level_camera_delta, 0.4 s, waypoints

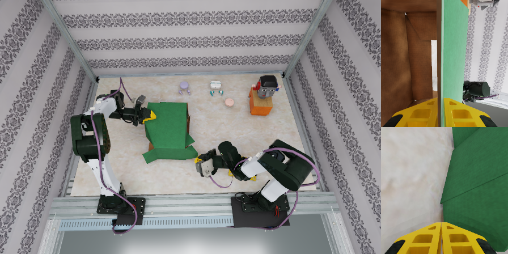R 18 912 334, -86 46 20, -17 -65 74, 0. L -182 807 508, 94 34 6, 34 -94 -2, 2. Camera 956, -1 87 49, 100 1 0

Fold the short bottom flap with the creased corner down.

R466491554505498502500 L500500500500500500498
